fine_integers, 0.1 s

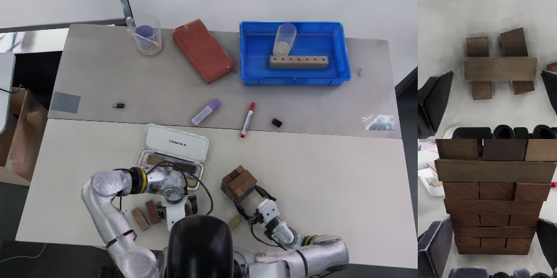R 227 -115 35, 75 64 -15, 65 -76 -1, 70. L 162 81 40, -29 -4 -96, -14 99 0, 80. Camera -16 -16 1086, 37 1 -93, 1 -100 0
22716,-11501,3523,-19643,-7084,-16760,6993,16189,8080,3970,2000,-28365,316,8011

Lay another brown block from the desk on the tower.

22694,-11521,3515,-19659,-7106,-16753,5666,16055,8175,2836,2150,-28464,328,8120
